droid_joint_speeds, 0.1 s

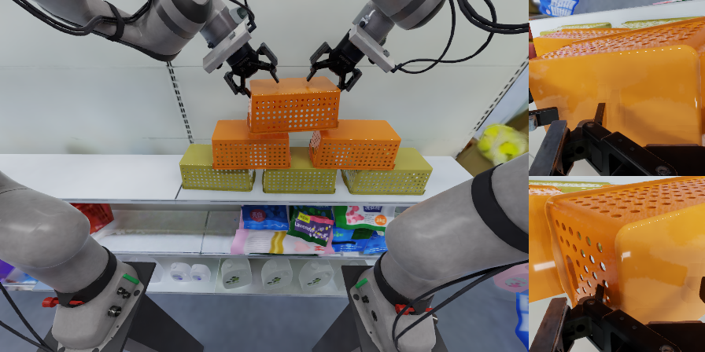R joints 24 -20 -17 -130 30 115 -4, 460 -211 370, 3 55 -84, 0 84 55, 88. L joints -18 -8 -17 -121 -40 130 -12, 431 -50 376, 2 -58 -81, 4 81 -58, 88. Camera -210 -63 643, 72 2 -69, 2 -100 -1

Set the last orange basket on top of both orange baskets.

[-0.09, -0.01, -0.14, -0.07, -0.07, -0.05, -0.19, 0.00, -0.10, 0.23, -0.08, 0.12, 0.10, 0.20, -0.14, 0.00]
